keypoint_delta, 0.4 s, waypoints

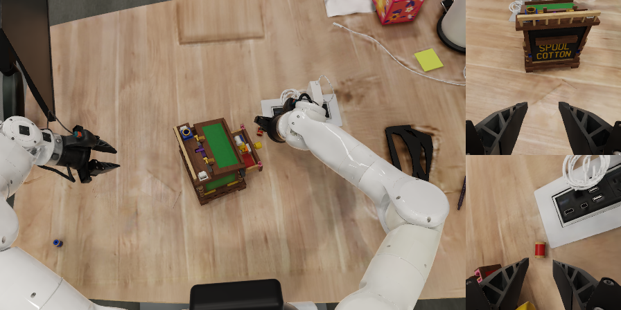R 91 1101 563, -28 86 42, 90 39 -19, 28. L -318 977 422, 62 77 17, 27 0 -96, 37. Camera 1169, -1 91 40, 100 1 0

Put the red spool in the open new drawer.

R482543520507503499499499500 L500500500501500495498500504
